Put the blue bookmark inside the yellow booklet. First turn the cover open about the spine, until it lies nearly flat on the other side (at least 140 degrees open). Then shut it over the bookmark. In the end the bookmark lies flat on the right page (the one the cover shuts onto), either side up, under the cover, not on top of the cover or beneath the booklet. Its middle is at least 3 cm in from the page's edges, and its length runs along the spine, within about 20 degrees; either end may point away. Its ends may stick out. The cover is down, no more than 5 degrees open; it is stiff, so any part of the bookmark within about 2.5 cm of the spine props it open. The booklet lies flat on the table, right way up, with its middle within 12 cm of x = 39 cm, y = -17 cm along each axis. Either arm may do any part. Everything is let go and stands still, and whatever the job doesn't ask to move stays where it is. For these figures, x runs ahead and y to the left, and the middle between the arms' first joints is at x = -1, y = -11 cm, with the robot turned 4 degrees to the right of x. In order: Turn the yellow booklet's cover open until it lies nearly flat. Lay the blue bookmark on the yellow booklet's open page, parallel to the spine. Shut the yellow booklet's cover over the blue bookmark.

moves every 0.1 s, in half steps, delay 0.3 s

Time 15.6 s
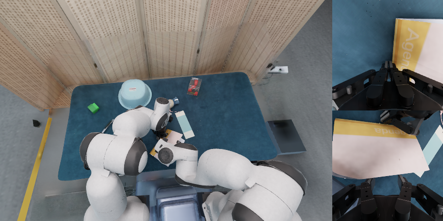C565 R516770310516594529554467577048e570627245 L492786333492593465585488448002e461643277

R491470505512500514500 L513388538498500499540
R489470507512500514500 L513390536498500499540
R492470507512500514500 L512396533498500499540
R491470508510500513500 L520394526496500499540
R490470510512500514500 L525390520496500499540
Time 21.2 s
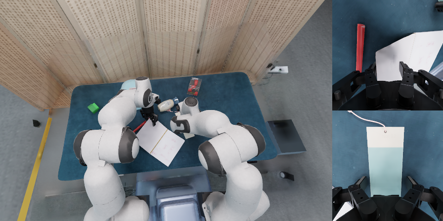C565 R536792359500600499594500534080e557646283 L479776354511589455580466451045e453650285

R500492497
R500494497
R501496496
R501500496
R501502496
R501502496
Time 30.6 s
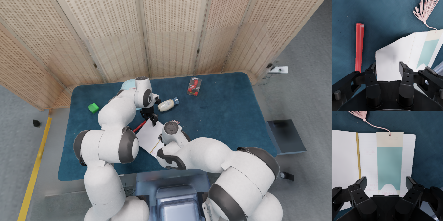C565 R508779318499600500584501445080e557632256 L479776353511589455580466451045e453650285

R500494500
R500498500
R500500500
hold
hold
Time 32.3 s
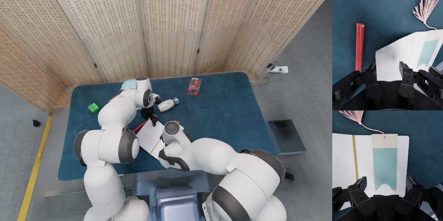C565 R512776319501600500583499444080e561631254 L479776353511589455580466451045e453650285

R574472510 L516462490510506510500
R575474511 L527454476512504514500
R586474514 L537446460516502518500
R570478512 L530458465514502514500
R574478513 L537460460519500515500
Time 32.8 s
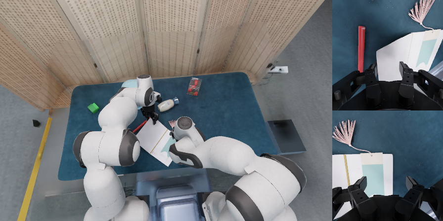C565 R527771323501600500582499443080e570628251 L480770354506591459580470447045e455646281

R577478513 L539466457522500517500
R587476516 L547468451525500520500
R570480512 L537476460522500515500
R571478513 L540480460523500516500
R576478514 L537484460528500517500
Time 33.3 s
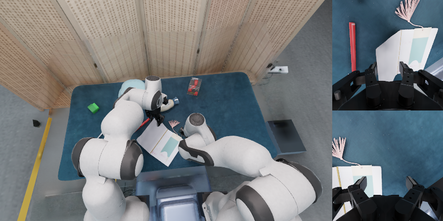C565 R541769326501600500582499443080e577627248 L488762348498594466582482446045e459639272

R586478517 L541488458531500519500
R570482512 L533492465524500514500
R571482513 L537498463526502516500
R576480514 L537506463528502517500
R586480517 L544512461530502516500
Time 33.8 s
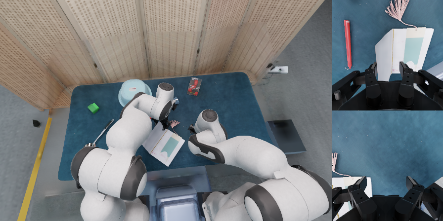C565 R556766329501600500582499442080e582627245 L496758340488597477583497444045e463634261

R570482515 L536512467524502511500
R573480517 L543518465524502511500
R575478521 L544526464526502513500
R587476526 L552534460527504514500
R571480523 L546528468521504509500
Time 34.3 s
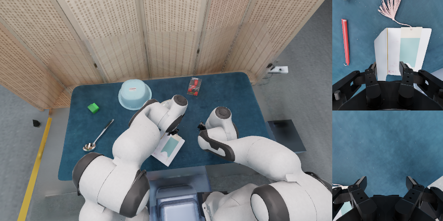C565 R569764332500600500582500442080e586627243 L503759333477597489582513445045e466632255

R575480524 L549534467522504507500
R577480525 L548542472522504507500
R590478528 L553554468524504509500
R573482524 L548548475518504507500
R577482525 L549556477513504500500
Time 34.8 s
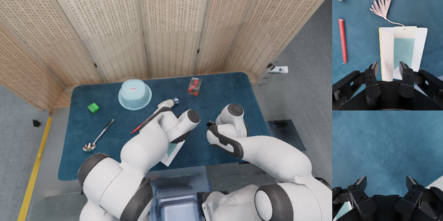C565 R582761335500600500582500443080e589627242 L509764326468595502579528446045e469632254

R578484527 L546560483509504495500
R592484529 L545566485506502492500
R574488526 L537554489503502492500
R576490527 L537556489502502494500
R576492530 L537558491502502494500
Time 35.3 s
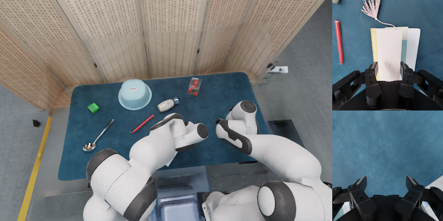C565 R596758338500600501582501443080e590627242 L515772321464593510577536448045e472633257

R558496526 L543556491504502495500
R539498521 L547556489502502494500
R520502516 L552542490502502494500
R507504513 L556528491502502494500
R506504512 L551492494502502494540
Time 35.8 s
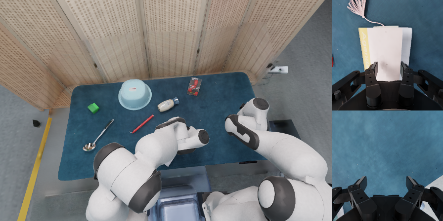C565 R608756340500600501582500443080e591627243 L518780317465593511577536448045e475636261

R506502512 L547466496502502494540
R506502512 L537462499501500496537
R504502508 L525452497500500497528
R502502504 L517448495500502500520
L512450494498502499512
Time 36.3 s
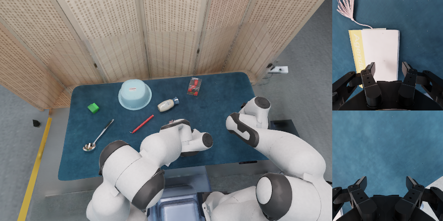C565 R608756341500600500583501444080e590627245 L524780316467594512578534448065e477637262

L511454493
L509460492
L507466491
L506470489
L506474489
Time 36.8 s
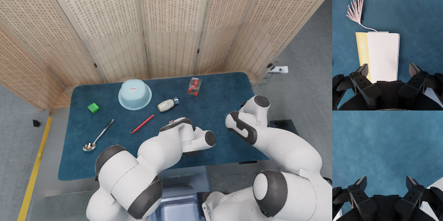C565 R609757342500600500583500444080e589627247 L526773317467594513579535449085e475635257

R498496499 L506474489
R498496499 L506478489
L506482489
L506488489
L504492488
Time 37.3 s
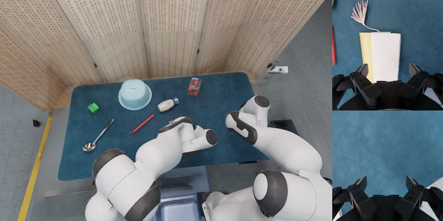C565 R609757342500600500583500444080e589627247 L526769317467593513579535449085e475633255

L506494487
L506494487
L505494491
L502494494
hold
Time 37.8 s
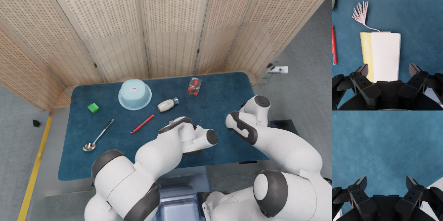C565 R609756342500600500583500444080e589627246 L526768316467594512578534448085e474633254

hold
hold
hold
hold
hold
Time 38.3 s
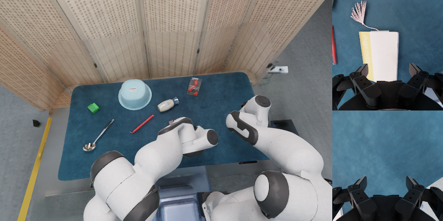C565 R609756342500600500583500444080e589627246 L527767315467594512578534447085e474632253

hold
hold
hold
hold
hold
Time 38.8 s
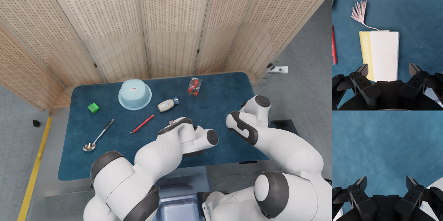C565 R609756342500600500583500444080e589627246 L526767315467594512578534447085e474632253

hold
hold
hold
hold
hold
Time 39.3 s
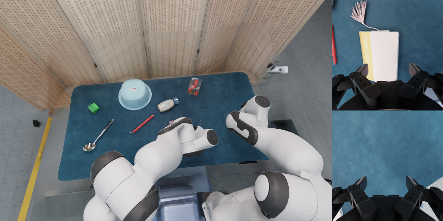C565 R609756342500600500583500444080e589627246 L526767315467594512578534447085e474632253

hold
hold
hold
hold
hold
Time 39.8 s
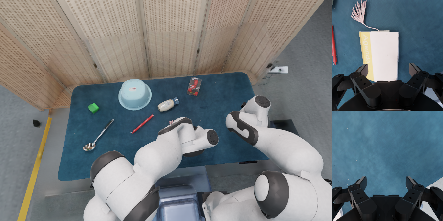C565 R609756342500600500583500444080e589627246 L526767315467594512578534447085e474632253

done
